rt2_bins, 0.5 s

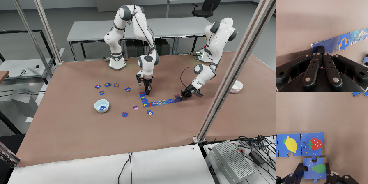R 467 -274 16, 0 0 -100, -100 -9 0, 44. L 587 7 16, 1 -57 -82, 1 -82 57, 0. Camera 1492 -486 987, -73 9 -68, 12 99 0

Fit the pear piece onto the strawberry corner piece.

0 128 128 128 128 128 128 158 128 128 128 128 128 128 255
